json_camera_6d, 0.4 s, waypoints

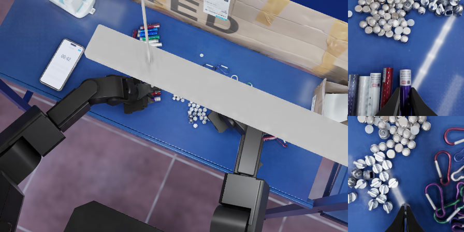R 128 -11 1398, -26 -4 97, 75 -64 17, 2. L -72 -51 1411, 56 12 82, 12 96 -23, 12. Camera 1387, 1 -24 -97
{"right": {"position": [0.128, -0.011, 1.398], "rotation": [-0.610, -0.768, -0.195, 0.750, -0.639, 0.171], "gripper": 0.002}, "left": {"position": [-0.072, -0.051, 1.411], "rotation": [0.817, -0.232, -0.527, 0.124, 0.965, -0.232], "gripper": 0.012}}

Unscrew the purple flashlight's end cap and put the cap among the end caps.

{"right": {"position": [0.127, -0.015, 1.406], "rotation": [-0.613, -0.766, -0.195, 0.749, -0.641, 0.165], "gripper": 0.000}, "left": {"position": [-0.069, -0.046, 1.419], "rotation": [0.815, -0.228, -0.533, 0.115, 0.965, -0.238], "gripper": 0.000}}
